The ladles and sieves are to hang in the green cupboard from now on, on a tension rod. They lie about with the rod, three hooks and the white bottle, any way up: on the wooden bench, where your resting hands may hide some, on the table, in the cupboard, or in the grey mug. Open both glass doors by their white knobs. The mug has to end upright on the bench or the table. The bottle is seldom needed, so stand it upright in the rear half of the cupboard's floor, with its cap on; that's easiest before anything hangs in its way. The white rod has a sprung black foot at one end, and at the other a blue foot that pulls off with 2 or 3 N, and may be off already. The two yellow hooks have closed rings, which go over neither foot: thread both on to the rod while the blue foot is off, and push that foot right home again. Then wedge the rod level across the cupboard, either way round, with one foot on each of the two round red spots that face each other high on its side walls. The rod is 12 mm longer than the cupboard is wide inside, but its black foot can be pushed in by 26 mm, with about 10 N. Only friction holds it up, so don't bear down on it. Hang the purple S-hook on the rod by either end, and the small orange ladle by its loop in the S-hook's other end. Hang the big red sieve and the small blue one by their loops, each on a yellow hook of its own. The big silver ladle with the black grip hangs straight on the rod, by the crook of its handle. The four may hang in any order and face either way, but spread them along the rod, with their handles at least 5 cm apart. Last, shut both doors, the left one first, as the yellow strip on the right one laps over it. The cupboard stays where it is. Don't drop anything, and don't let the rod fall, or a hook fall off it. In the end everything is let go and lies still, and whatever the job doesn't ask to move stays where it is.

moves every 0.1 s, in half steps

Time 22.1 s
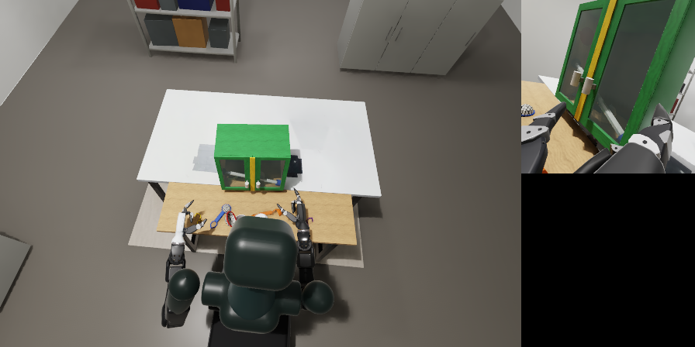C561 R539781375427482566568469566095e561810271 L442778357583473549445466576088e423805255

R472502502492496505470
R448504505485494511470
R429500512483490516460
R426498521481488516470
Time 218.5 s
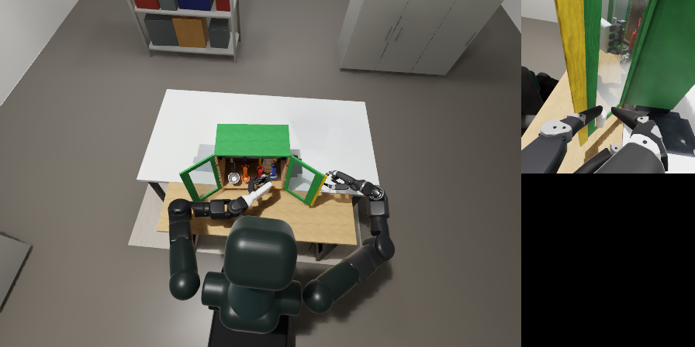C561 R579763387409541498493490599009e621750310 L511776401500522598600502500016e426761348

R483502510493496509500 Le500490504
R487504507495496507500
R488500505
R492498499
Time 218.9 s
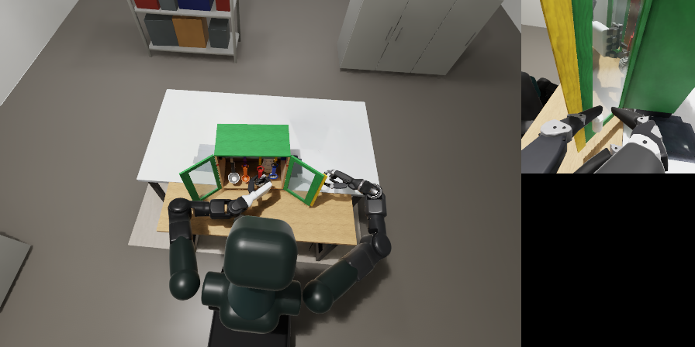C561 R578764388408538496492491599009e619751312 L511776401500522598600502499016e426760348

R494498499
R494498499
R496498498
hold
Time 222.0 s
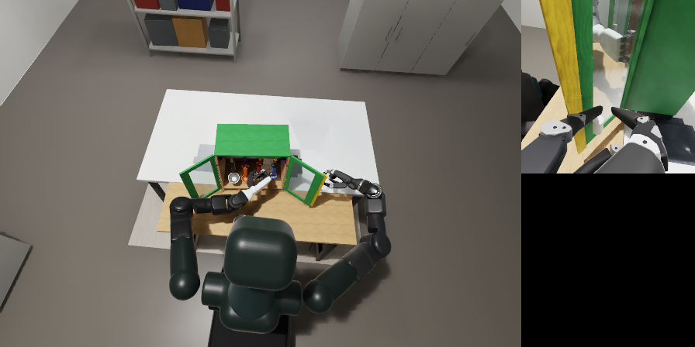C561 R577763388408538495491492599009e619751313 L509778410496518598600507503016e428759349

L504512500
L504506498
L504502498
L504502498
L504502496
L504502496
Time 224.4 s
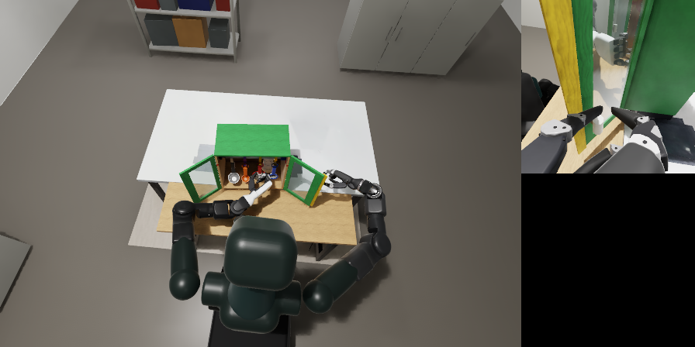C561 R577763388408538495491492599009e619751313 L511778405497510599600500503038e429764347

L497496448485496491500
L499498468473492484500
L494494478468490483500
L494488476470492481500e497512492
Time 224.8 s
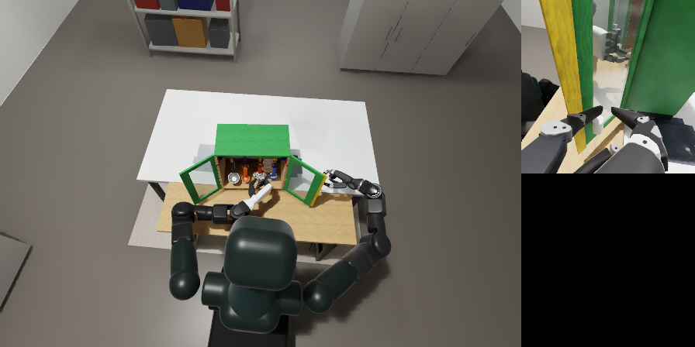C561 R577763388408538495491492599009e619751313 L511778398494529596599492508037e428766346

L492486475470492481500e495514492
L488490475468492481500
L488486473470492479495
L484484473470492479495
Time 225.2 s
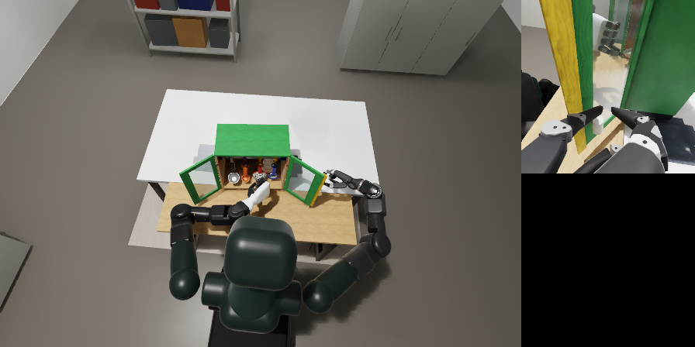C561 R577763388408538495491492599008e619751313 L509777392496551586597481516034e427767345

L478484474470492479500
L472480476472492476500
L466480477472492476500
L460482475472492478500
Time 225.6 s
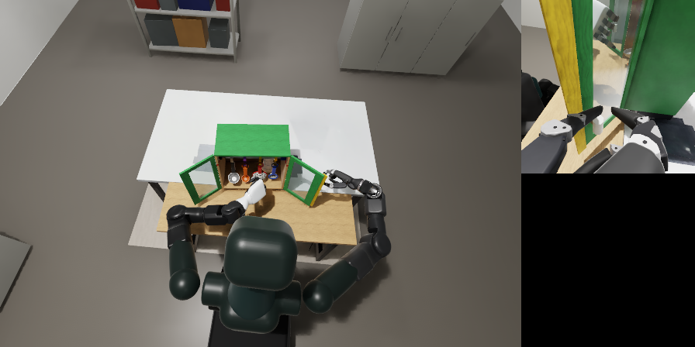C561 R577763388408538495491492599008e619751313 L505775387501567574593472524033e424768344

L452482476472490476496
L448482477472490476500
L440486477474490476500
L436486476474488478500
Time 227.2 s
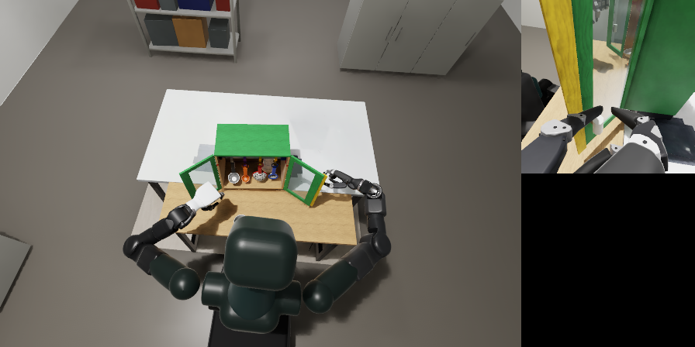C561 R577763388408538495491492599008e619751313 L463769366538589524560456567017e387770312

L432496476483486487500e466504431
L431492468480488484500e469506424
L442494475485490485500
L438490479485488485496
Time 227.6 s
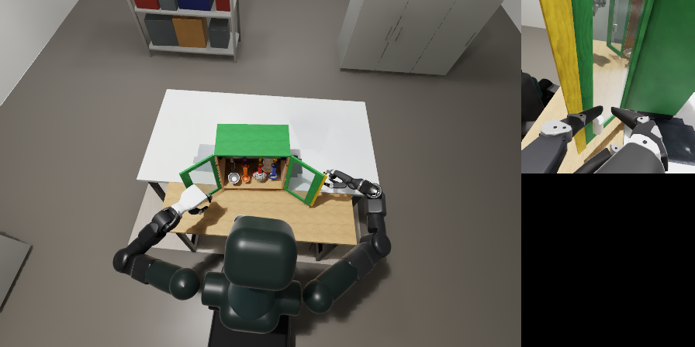C561 R577763388408538495491492599008e619751313 L453767360548586516550458576015e381769299

L434480476480488480500
L444484485487488487500
L445480493487488485500
L443466489482488476500e488494459
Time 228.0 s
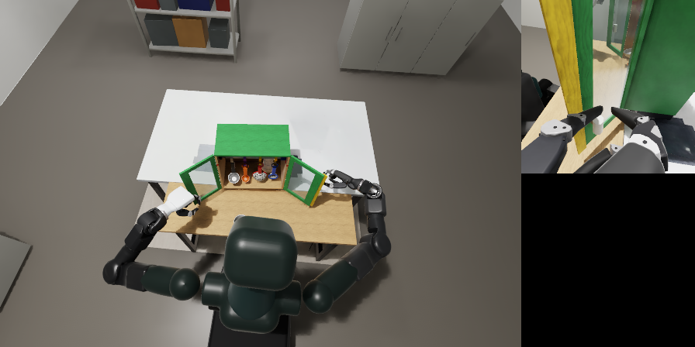C561 R577763388408538495491492599008e619751313 L443762357560579509539461584012e376766290

L432456506483484471500e491494467
L437458512483484471500
L440462525483486471500
L443462533485486469500
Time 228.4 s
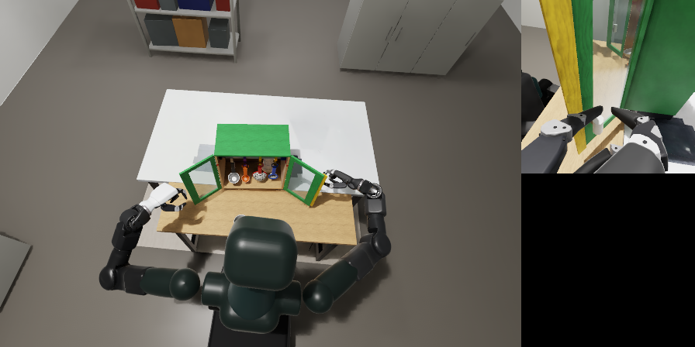C561 R577763388408538495491492599008e619751313 L431754360576565507522465591012e375765286

L446470545485486469500
L448476551485488469500
L469484533490494481500
L477496538490496481500
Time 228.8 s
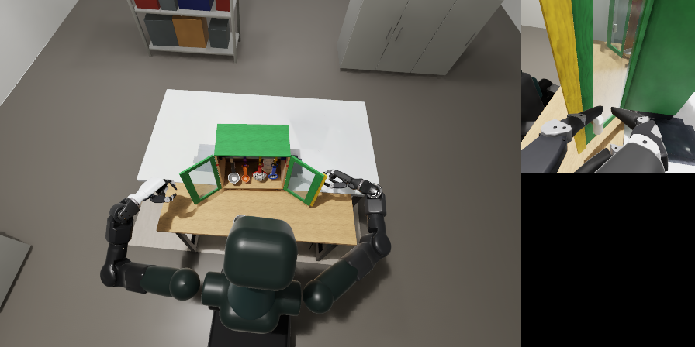C561 R577763388408538495491492599008e619751313 L422750368585551508508471595012e376765290

L477506552488498475500
L480506544490498481500
L496514543490500483500
L502526550488504481500
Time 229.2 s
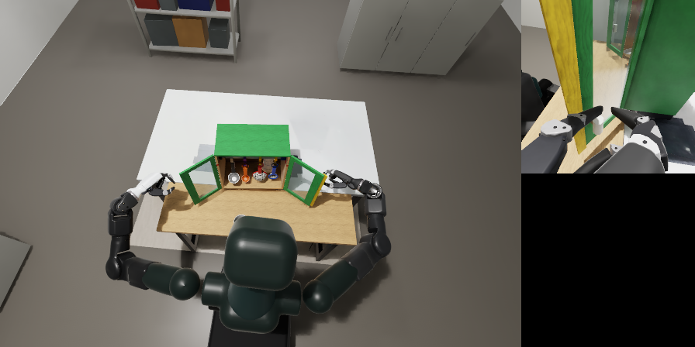C561 R577763388408538495491492599008e619751313 L418754377591540507502479598012e378767296

L505532552486506479500
L507514532493504487500
L514510523495506492500
L518516520495508494500
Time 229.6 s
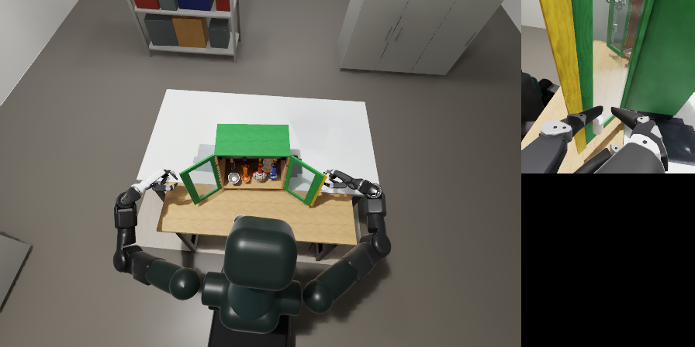C561 R577763388408538495491492599008e619751313 L419759384595532502503485599012e382769302

L518518520495506494500e508498521
L517514515495506494500e503496516
L511510513
L509504511500504498500
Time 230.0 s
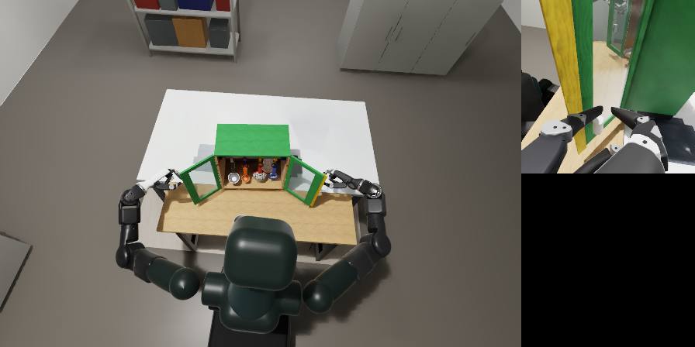C561 R577763388408538495491492599008e619751313 L421763387596529498505489599012e383769305

L509504509500504496500
L509506509
L511508509498504498500
L511506507
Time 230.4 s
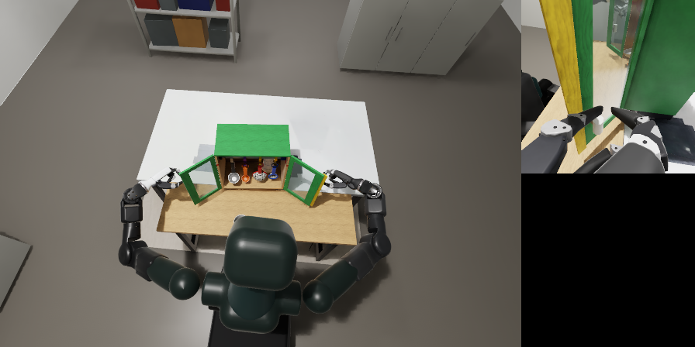C561 R577763388408538495491492599008e619751313 L423764389596527497506490599012e385770308

L508500503e497492506
L504498500e494490503
hold
L498494500
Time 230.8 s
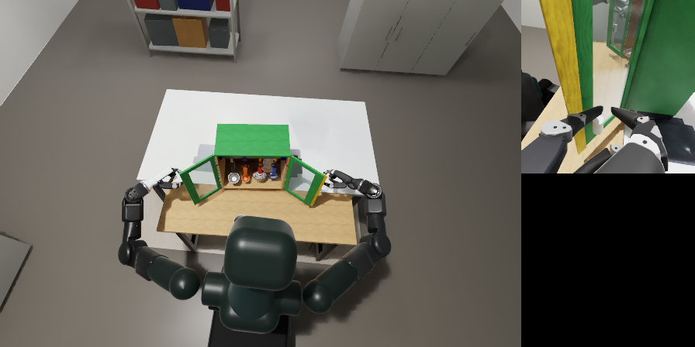C561 R577763388408538495491492599008e619751313 L424766389596527496507491599012e385769308

L500494500
L500494500
L500496500
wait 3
L512500497500502498500
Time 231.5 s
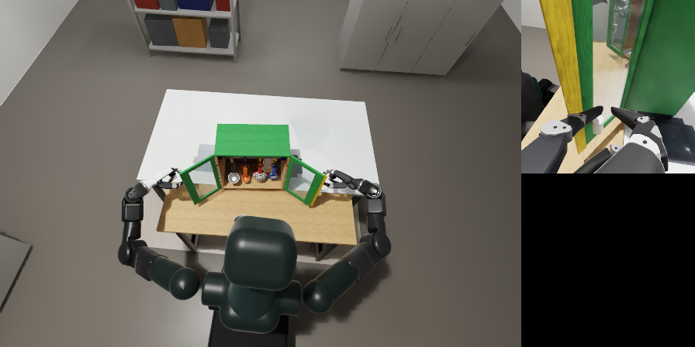C561 R577763388408538495491492599008e619751313 L424765389596527496507490599012e384769308

L523502492
L531504483
L532506475
L525510470504500500500
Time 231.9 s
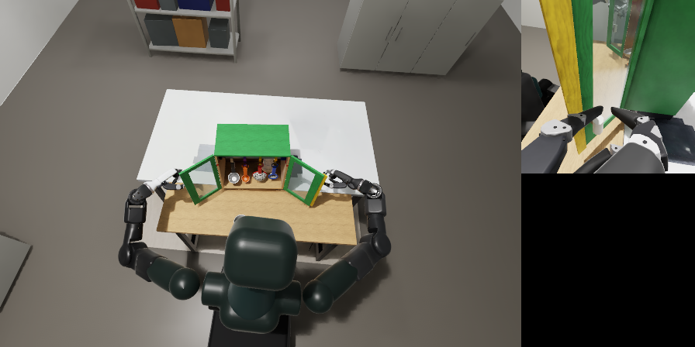C561 R577763388408538495491492599008e619751313 L429763386596527496508487599012e385771305

L519510466512498501500
L521512462522496500500
L526512457528494500500
L534516455530494501500
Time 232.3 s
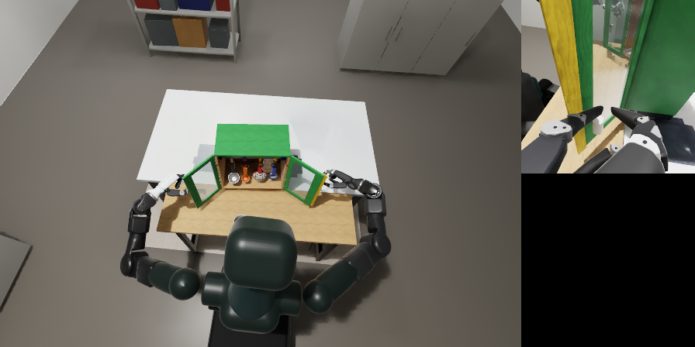C561 R577763388408538495491492599008e619751313 L433762381596527503505472596012e386777299

L538516452532494501500
L542514454534494501500
L546514458532492503500
L553510461532490503500
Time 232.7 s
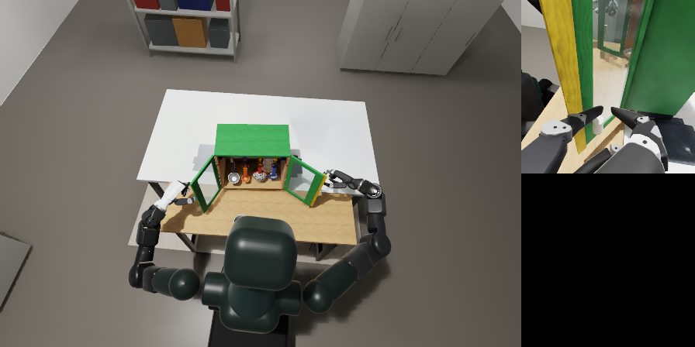C561 R577763388408538495491492599008e619751313 L442763373595528517501446584012e393788289

L555508465532490503500
L565508468524486502500
L574506471518480502500
L556502479510486499500
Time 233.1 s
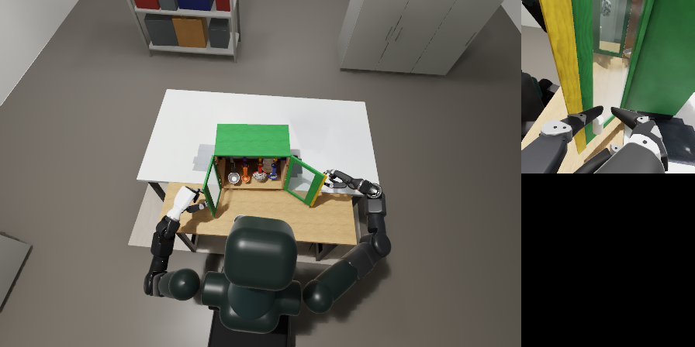C561 R577763388408538495491492599008e619751313 L454763368591527532495431572012e405798283

L559500485504486496500
L566504496502476500500
L561498491502484496500
L564496498499486492500
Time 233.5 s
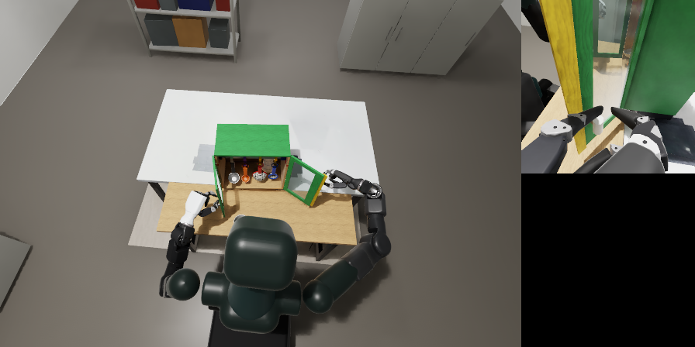C561 R577763388408538495491492599008e619751312 L464765368584528546485430570012e419805281

L569500512498476496500
L565496506499486494500e623530511
R489502493500506500500 L567492510501488494500e639522510
R481506488500510500500 L563496529500476496500
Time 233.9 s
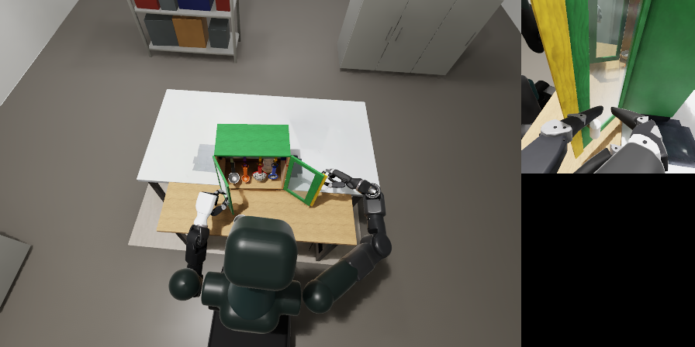C561 R575762388407537497494491599008e620751311 L473765371575528560474429565012e440810283

R486510481 L560494521499484492500
R490516475496504498500 L561494527504488498500
R486512473498506498500 L562498539509482507500e595490510
R488510475e511518469 L555498529506490503500e575490507
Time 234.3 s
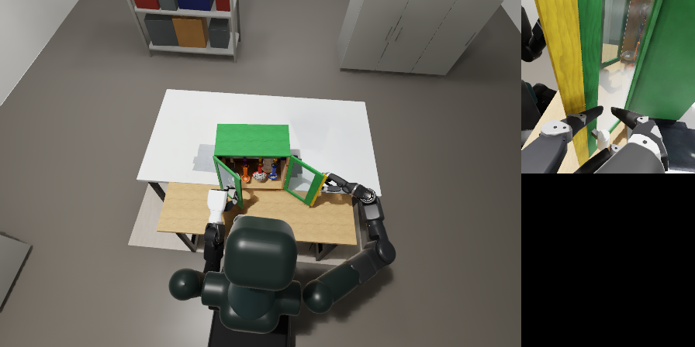C561 R571763384407538500496492600008e623753305 L482764378564527572467425558012e458810285

R492508475500502500500e507522471 L547498530511494507500
R485506471503500506500 L546500538518492520500
R479512464509496511500 L544500542520494526500
R479512462516494517500 L540498541521496528500e483496540
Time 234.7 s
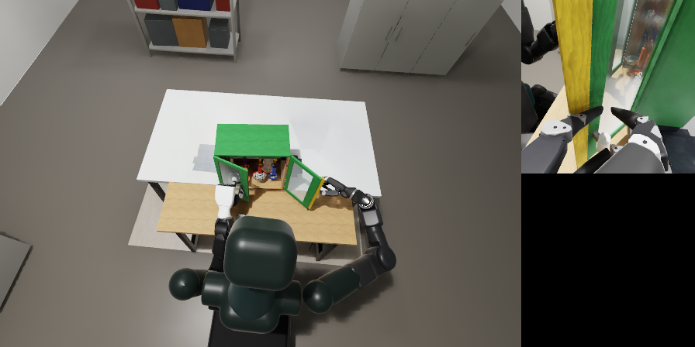C561 R568763379406533501496485599008e624758300 L487764386554526580474415545012e462809289

R468512455516496527500 L536500541521498532500e474494544
R457514450513498533500 L534500541519498534500
R447518446507506536500 L529500538517498533500
R441518451501514538500e458604433 L527500534515500529500
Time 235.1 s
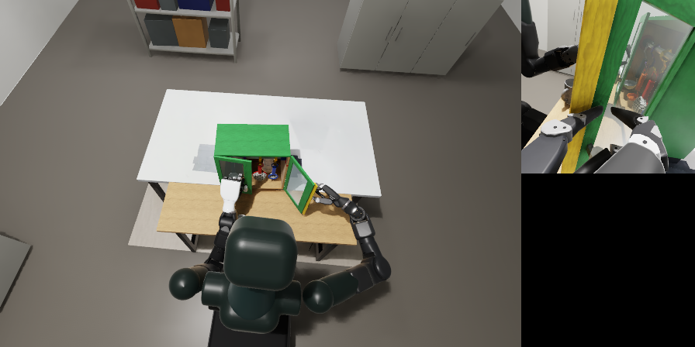C561 R560762372401513506503474596008e621770292 L490764394544526586491406532012e458808297

R433520452499518536500e444612431 L524500526510502523500
R428520458499522536500 L522500520508502519500
R420520463499522530500 L521500514505504516500
R419516471500524524500 L521500508505504512500
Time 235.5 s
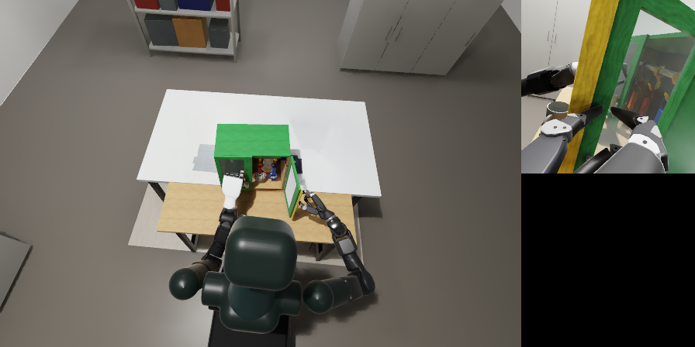C561 R547763367403492524525473593008e610787282 L490764398539525588501404527011e455807301

R440508479499516516500 L520502504503504508500
R439506487499516510500 L522502504500504504500
R432504502500524504500 L520502504
R440496497501518508500 L520502502498504504500
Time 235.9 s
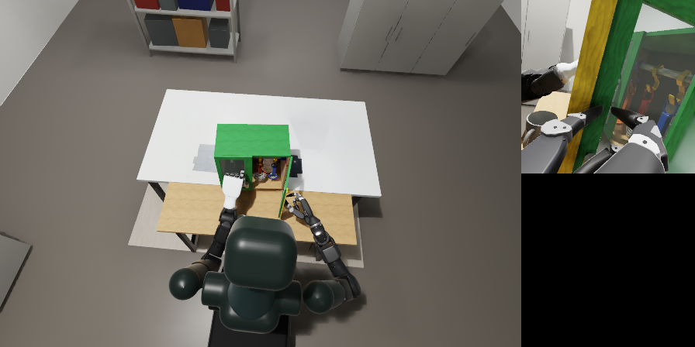C561 R535765367408488538540474588008e599796280 L490763398539525589503403526010e455807302

R436494504501516508500 L517498492498504504500
R433498518501524506500 L513496485498506502500
R439494515501518508500 L512496481498506502500
R438490522503516512500 L503494466
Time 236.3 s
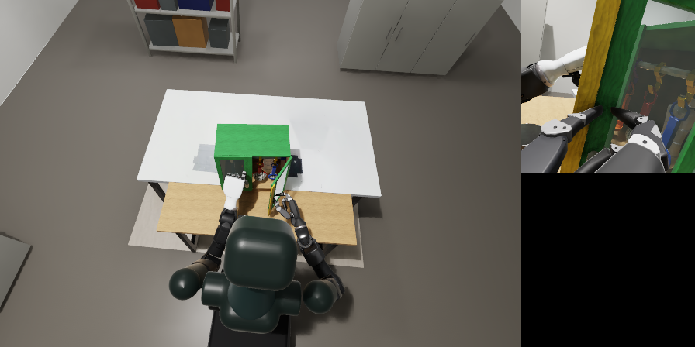C561 R524766370415486551553474581008e585803281 L492762395541525588505403525010e454807301

R439490536507524511500 L482492457
R447492531505518512500 L481496464
R447494539503518514500 L474502458498498500524
R452494552505526510500 L465506447498498500524
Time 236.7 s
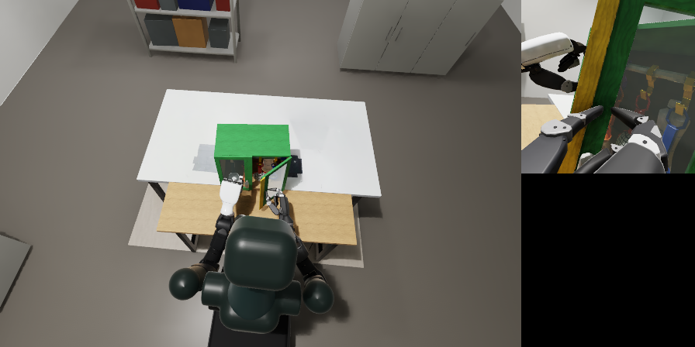C561 R516766377426480564567474570008e569807285 L488759387541524588504403525022e452808296

R456496544503520510500 L468508453498500500511
R459492540503516508500 L472512460496500502519
R467490539502516504500 L475510466496498502519
R469490537502514504500 L477508470498498500509
